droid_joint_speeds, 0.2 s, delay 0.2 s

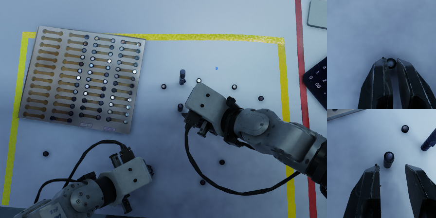R joints -55 -54 71 -8 59 22 7, 279 -33 43, 32 65 -69, 89 -45 -1, 24. L joints -3 60 -41 -41 -29 38 -4, 154 48 15, 32 -63 -71, -89 -46 2, 9. Camera 155 -1 689, 19 3 -98, 3 -100 -3

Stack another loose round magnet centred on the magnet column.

[0.08, -0.17, 0.00, 0.11, -0.08, -0.20, 0.23, 0.68, -0.34, -0.14, 0.06, 0.09, -0.18, 0.25, -0.07, 1.00]
